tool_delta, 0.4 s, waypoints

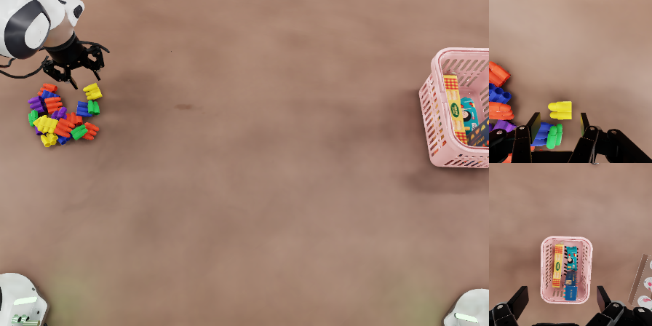R 562 433 548, 2 100 -1, 100 -2 3, 91. L -415 830 576, 0 100 0, 92 0 40, 58. Camera 892, 0 93 38, 100 0 0

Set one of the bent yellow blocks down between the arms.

L496497500500499500501
